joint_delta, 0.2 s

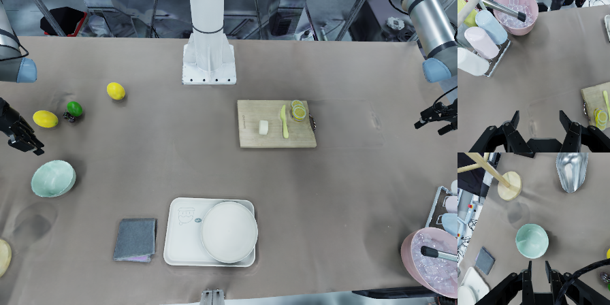R joints 64 -92 101 -54 125 108, 528 -556 157, 27 15 -95, -83 -47 -30, 33. L joints -86 -91 -93 -100 -143 0, 526 736 218, 7 -14 -99, -23 -97 12, 87. Camera 857 2 808, -41 8 -91, 6 100 6

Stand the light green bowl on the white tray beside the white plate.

R514480446561513489499 L500500500500500500501
